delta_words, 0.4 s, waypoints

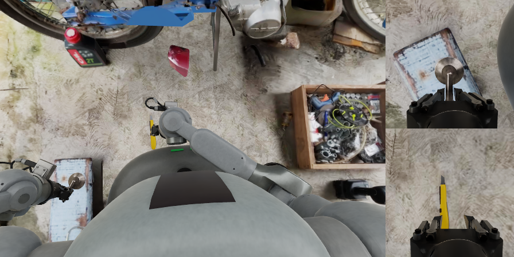R -94 926 156, -25 97 8, 97 24 8, 42. L -392 833 -66, -5 100 -8, 93 2 -36, 17. Camera 1000, 4 98 18, 100 -4 0

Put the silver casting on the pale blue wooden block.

R left 19 down 11 near 11 tipnear 3 ccw 2 tipright 5 open 1 L left 11 down 6 near 31 cw 5 tipleft 1 close 17
